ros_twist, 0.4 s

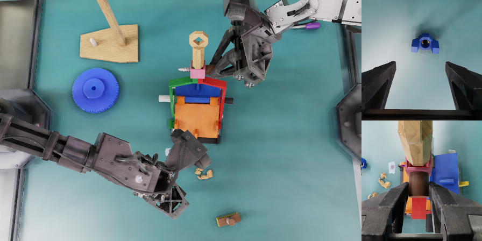R 88 -48 194, -21 71 -67, 94 -4 -33, 19. L -142 76 68, 0 2 -100, -71 -71 -1, 49. Camera -156 -7 792, 22 4 -97, 0 -100 -5

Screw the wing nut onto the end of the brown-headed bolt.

right_twist: {linear: {x: 0.000, y: 0.000, z: 0.000}, angular: {x: 0.00, y: 0.00, z: 0.00}}
right_gripper: {position: 0.000}
left_twist: {linear: {x: -0.003, y: -0.001, z: -0.002}, angular: {x: 0.00, y: 0.00, z: -0.01}}
left_gripper: {position: 0.050}
